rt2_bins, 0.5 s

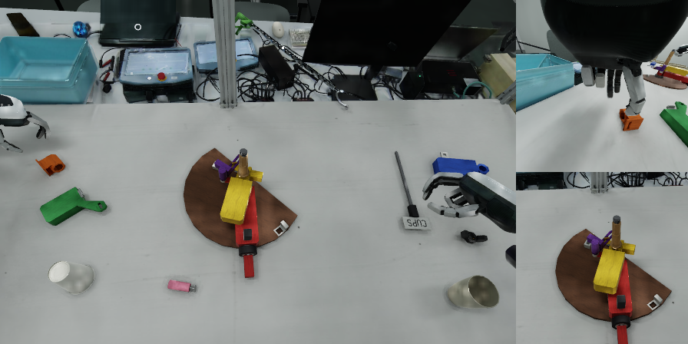R 460 -506 226, 16 97 -19, 95 -21 -24, 36, tips -29 110 191, -30 161 192, -52 159 185, -19 106 114, -62 116 85. L 749 603 98, -54 -46 -70, -70 71 7, 67, tips -66 -90 182, -64 -175 186, -84 -159 173, -37 -102 119, -79 -117 77. Camera 186 -29 844, 50 -7 -86, -6 -100 5

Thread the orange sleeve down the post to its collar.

0 128 128 128 128 128 128 158 128 128 128 128 128 128 128 128 128 128 128 128 128 128 128 128 128 118 128 128 128 73 128 128 128 128 128 128 128 128 128 128 128 128 128 128 128
